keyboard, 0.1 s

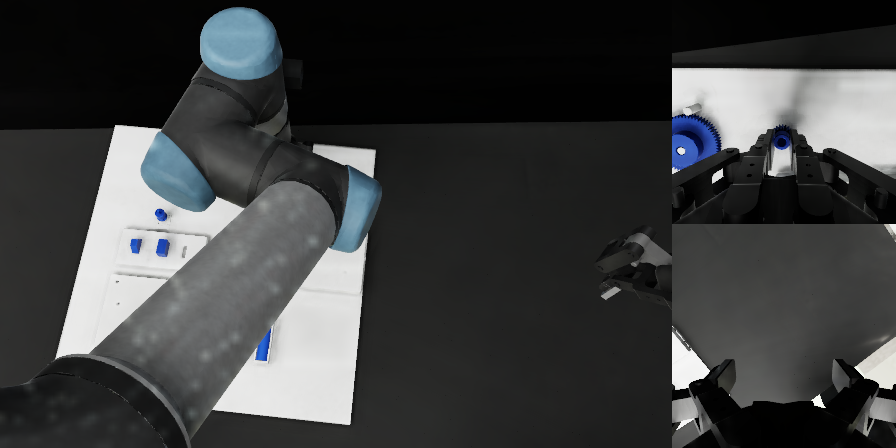R 271 539 117, 2 100 1, 77 -1 -64, 85. L -93 810 386, 0 100 0, 99 0 -11, 14. Camera 848, 0 93 36, 100 0 0

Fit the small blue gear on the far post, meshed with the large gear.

L> r10 x14
